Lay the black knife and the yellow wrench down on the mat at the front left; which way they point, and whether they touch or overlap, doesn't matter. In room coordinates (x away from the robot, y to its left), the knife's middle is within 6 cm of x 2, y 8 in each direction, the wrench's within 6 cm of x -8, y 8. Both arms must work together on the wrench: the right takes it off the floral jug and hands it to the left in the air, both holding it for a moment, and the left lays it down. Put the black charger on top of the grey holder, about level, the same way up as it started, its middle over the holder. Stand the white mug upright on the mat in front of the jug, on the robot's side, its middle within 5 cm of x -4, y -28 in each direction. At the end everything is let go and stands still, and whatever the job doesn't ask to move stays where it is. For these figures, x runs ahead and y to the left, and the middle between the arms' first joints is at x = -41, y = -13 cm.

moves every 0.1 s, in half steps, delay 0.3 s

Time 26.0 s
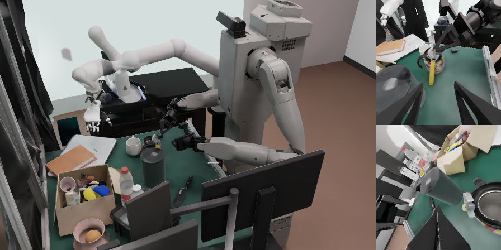C535 R460798662461534415446566551000e580789751 L482792637442543569579508561056e620779578

R495516537518506509500e525498473
R498514529515504506500e518498479
R500508517508502501500e511500487
R500504506e505500493
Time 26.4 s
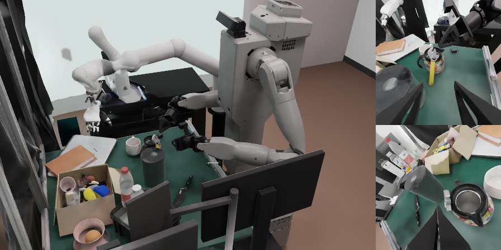C535 R457802670453543423443551564000e585789745 L482792637442543569579508561056e620779578

hold
hold
hold
hold
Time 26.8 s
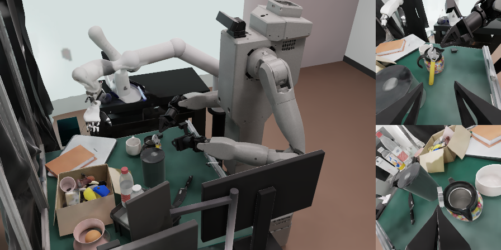C535 R457803672452546425443549566003e586789743 L482792638442543569579508561056e620779578

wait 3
R497504497499500502532
R492508493501500503532
R487514484501500503525
R482520480499500502506e475504510
R480518473e471506511
R482516474
R485510488
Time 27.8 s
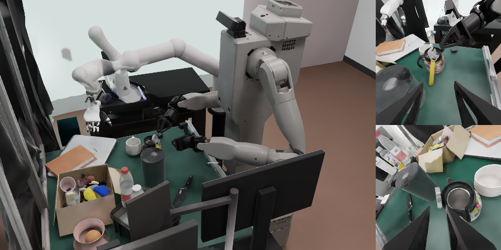C535 R455805670451545426443548567031e585790743 L482792638442543569579508561056e620779578

R485508488
R488508485
R488512487e479502511
R490506486e479502516
